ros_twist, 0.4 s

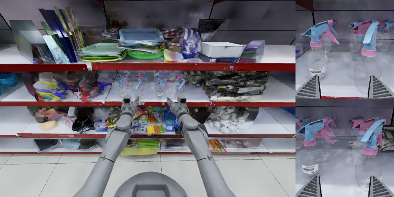R 685 -175 63, 96 1 -27, 1 -100 0, 92. L 681 148 68, 97 2 -26, 2 -100 -1, 93. Camera 57 27 611, 75 0 -66, 0 -100 0

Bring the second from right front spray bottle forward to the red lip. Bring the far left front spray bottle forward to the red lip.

right_twist: {linear: {x: 0.007, y: 0.051, z: -0.002}, angular: {x: 0.00, y: 0.00, z: 0.00}}
right_gripper: {position: 0.094}
left_twist: {linear: {x: 0.008, y: 0.047, z: -0.003}, angular: {x: 0.00, y: 0.00, z: 0.00}}
left_gripper: {position: 0.094}
